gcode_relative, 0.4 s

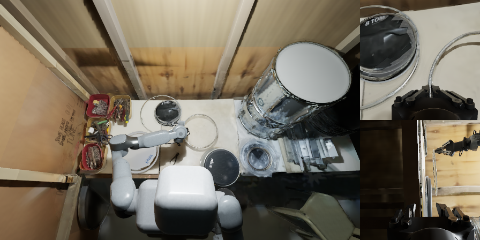R 47 -253 11, 99 9 -6, 6 0 100, 46. L 486 -24 62, 43 -5 -90, -11 -99 0, 6. Camera 59 -26 1381, 35 2 -94, 3 -100 -1

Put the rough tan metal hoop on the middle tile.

T1 G91 G1 X21.6 Y-0.7 Z-0.4 A0.1 B0.2 C0.2 S45.7
T2 G91 G1 X1.4 Y2.1 Z-31.9 A0.0 B0.0 C0.0 S0.0
